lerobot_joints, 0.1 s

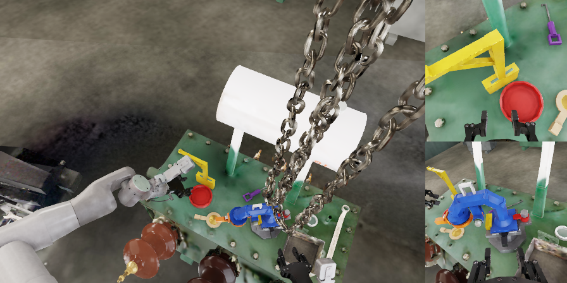R joints 16 72 -51 -127 72 5 -14, 404 -126 170, 71 58 -41, 55 -81 -19, 39. L joints -52 70 72 -101 -69 34 -1, 499 272 86, 59 -30 -75, -53 -84 -8, 37. Camera 149 0 1107, 47 22 -86, 43 -90 0
{"right_j1.pos": 15.7, "right_j2.pos": 71.9, "right_j3.pos": -51.2, "right_j4.pos": -127.0, "right_j5.pos": 72.2, "right_j6.pos": 5.1, "right_j7.pos": -14.0, "right_grip.pos": 56, "left_j1.pos": -51.9, "left_j2.pos": 70.0, "left_j3.pos": 71.7, "left_j4.pos": -101.0, "left_j5.pos": -69.1, "left_j6.pos": 34.2, "left_j7.pos": -0.5, "left_grip.pos": 53}

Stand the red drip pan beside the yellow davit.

{"right_j1.pos": 15.7, "right_j2.pos": 71.9, "right_j3.pos": -51.2, "right_j4.pos": -127.0, "right_j5.pos": 72.2, "right_j6.pos": 5.1, "right_j7.pos": -14.0, "right_grip.pos": 58, "left_j1.pos": -50.3, "left_j2.pos": 67.5, "left_j3.pos": 70.2, "left_j4.pos": -97.6, "left_j5.pos": -68.1, "left_j6.pos": 34.7, "left_j7.pos": -2.6, "left_grip.pos": 54}
